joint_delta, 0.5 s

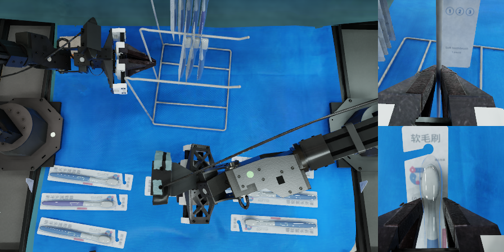R joints 19 18 -1 -13 45 27, -142 44 133, -1 49 -87, 100 -3 -3, 18. L joints 42 0 60 45 -57 -20, 153 113 135, 7 -98 -17, -100 -7 -2, 2. Camera -162 28 768, 24 -1 -97, 0 -100 1

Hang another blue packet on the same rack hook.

R365183920385155520486 L500500500500500500498
